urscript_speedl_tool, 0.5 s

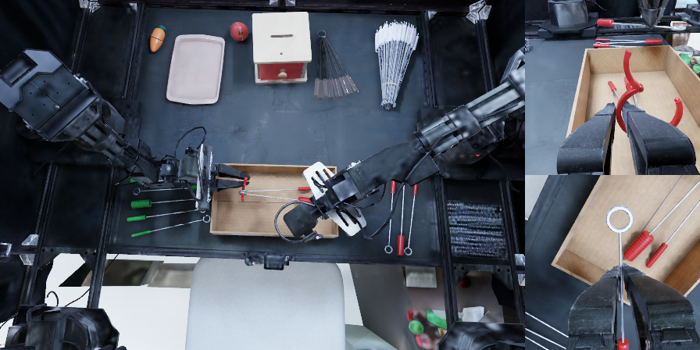R 119 705 104, -17 98 -6, -56 -5 83, 1. L -48 737 175, 99 10 -4, -4 -1 -100, 5. Camera 831, -1 97 25, 100 1 0

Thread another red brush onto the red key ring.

speedl(in_tool([0.126, 0.116, 0.009, -0.10, 0.16, 0.81]), a=5) # right
rq_move(255) # right
speedl(in_tool([0.000, 0.000, 0.000, 0.00, 0.00, 0.00]), a=5) # left
rq_move(255) # left
